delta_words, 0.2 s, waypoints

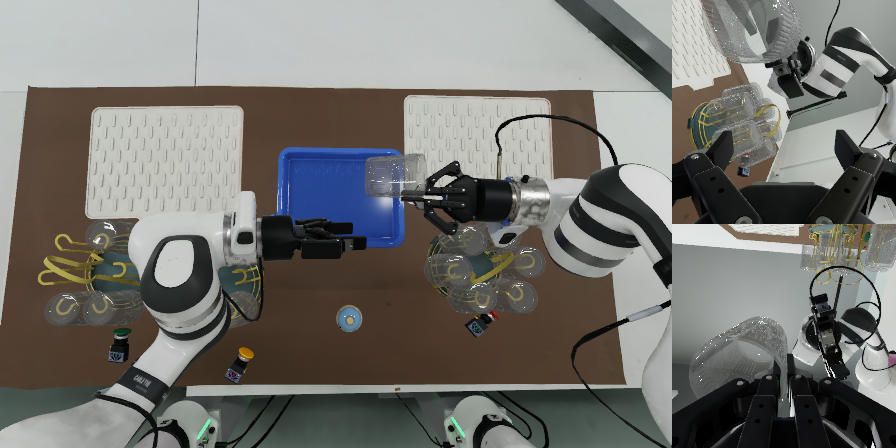R 136 552 113, -100 3 6, -6 8 -99, 8. L 49 550 45, 98 17 5, 17 -92 -36, 88. Camera 856, 2 99 12, 100 -2 0

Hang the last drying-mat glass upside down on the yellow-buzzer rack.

R left 5 up 10 near 7 ccw 1 tipleft 2 close 8 L right 33 down 6 away 40 tipaway 1 cw 1 tipright 8
